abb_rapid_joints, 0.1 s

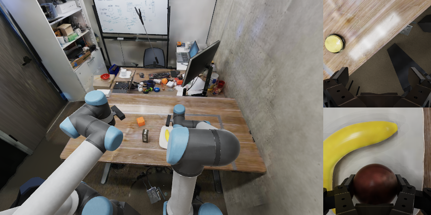R joints -180 -68 114 -136 -90 -81, 538 -123 46, 1 0 -100, 99 -17 1, 53. L joints -204 -116 115 -88 -90 19, 332 249 317, -1 1 -100, -68 -73 0, 85. Camera -49 -33 979, 68 3 -74, 5 -100 1
T_ROB_R: MoveAbsJ [-180.5,-67.9,113.6,-136.2,-90.0,-81.2], vmax, fine, tool0;
T_ROB_R: g_MoveTo 53.2;
T_ROB_L: MoveAbsJ [-204.1,-116.0,115.1,-88.4,-89.9,18.6], vmax, fine, tool0;
T_ROB_L: g_MoveTo 84.9;

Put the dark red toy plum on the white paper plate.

T_ROB_R: MoveAbsJ [-180.6,-66.9,114.0,-137.0,-89.9,-81.3], vmax, fine, tool0;
T_ROB_R: g_MoveTo 75.2;
